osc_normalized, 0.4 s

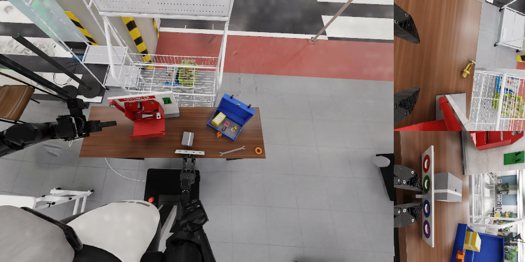R 290 -209 63, 95 -4 -32, -4 -100 0, 20. L 458 272 157, 40 4 -92, 13 -99 1, 77. Camera 240 -253 854, 26 0 -97, 2 -100 0

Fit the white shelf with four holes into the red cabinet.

[-0.004, 0.001, 0.103, -0.004, 0.002, 0.000, 1.00, 0.000, 0.000, 0.000, 0.000, 0.000, 0.000, -0.57]
